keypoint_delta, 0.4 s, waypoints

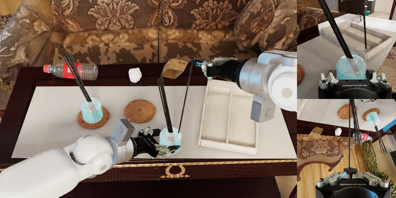R 104 558 664, -54 41 74, -84 -22 -49, 2. L 54 850 635, 71 49 51, 58 0 -82, 68. Camera 886, -2 72 69, 100 2 0

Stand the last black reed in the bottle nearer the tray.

R467491496488497493497502495 L500502499493502508505502492
